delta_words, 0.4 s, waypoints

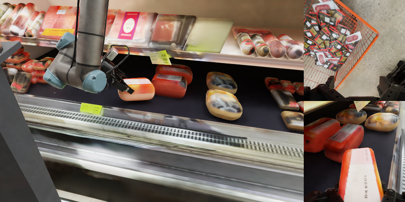R -88 432 753, 71 69 13, 18 0 -98, 70. L -641 -288 -279, -47 88 -8, 14 -2 -99, 87. Camera 508, 0 55 83, 100 0 0

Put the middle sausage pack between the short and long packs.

R right 104 up 1 near 85 cw 21 tipright 2 close 40 L right 0
